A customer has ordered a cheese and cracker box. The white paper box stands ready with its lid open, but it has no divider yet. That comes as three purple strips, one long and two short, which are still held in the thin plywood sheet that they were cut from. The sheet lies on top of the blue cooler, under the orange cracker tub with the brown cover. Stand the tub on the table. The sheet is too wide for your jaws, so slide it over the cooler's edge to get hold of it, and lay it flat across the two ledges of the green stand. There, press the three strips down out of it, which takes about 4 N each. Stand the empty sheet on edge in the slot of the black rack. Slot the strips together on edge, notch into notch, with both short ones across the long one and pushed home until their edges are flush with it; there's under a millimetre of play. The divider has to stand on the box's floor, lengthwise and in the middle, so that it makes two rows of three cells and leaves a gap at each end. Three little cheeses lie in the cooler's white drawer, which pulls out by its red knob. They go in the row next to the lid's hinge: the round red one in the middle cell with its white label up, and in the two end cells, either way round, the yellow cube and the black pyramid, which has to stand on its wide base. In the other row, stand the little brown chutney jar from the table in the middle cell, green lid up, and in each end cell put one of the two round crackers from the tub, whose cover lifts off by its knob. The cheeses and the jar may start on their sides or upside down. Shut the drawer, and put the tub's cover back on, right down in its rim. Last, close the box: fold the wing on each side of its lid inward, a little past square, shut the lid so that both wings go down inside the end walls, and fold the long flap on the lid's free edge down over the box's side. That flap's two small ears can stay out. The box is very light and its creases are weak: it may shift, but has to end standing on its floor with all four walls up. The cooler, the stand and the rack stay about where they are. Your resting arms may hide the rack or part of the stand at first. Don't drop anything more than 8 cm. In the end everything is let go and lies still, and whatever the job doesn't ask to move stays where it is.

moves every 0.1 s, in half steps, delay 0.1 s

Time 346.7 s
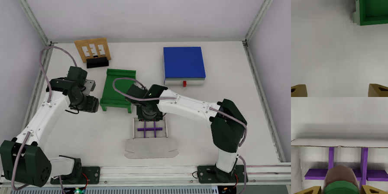C561 R501718348495598520600504503028 L437709355505597523599498484047

R512530500494506490500 L493474497506500501500
R511528498494506490500 L495486496
R512530497493506488500 L496496498
R512530497493506488500
R513530499493506488500
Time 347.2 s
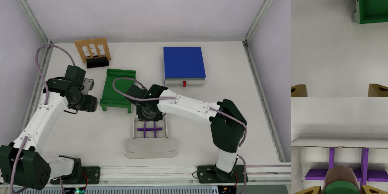C561 R501718348495598520600505503028 L437706355505597525599499484047

R513530499493506488500
R513530499493506488500
R512530497493506488500
R512530497493506488500
R511524498495506492500
R509516499496506493500
R509514499496506493500
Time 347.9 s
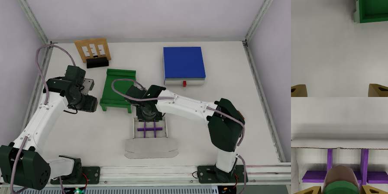C561 R501720348497598519600503503028 L437705355505597525599499483047

R509514499496506493500
R509514499496506493500
R509514499496506493500
R509514499496506493500
R509512499497506495500
R509506499497504495500
R509502499
R509500499
